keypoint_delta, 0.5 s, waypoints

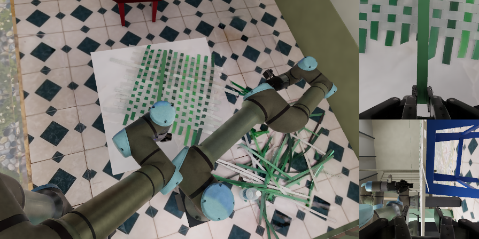R 516 985 507, -90 0 -44, 0 100 0, 44. L 28 925 235, -4 100 0, 99 4 -10, 17. Camera 989, 14 93 33, 99 -15 0

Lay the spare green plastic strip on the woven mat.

R501500499 L628514562471500501505499484
